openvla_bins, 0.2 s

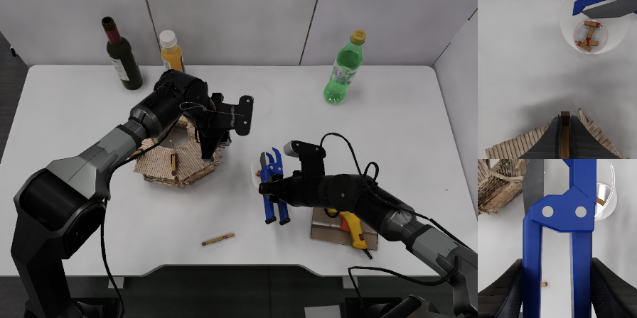R 75 64 764, -50 5 87, 86 15 49, 47. L -32 -43 796, 26 32 91, -15 95 -29, 6. Camera 859, 0 -42 -91

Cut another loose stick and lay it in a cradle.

128 128 128 128 128 128 119 128 129 131 128 128 128 0
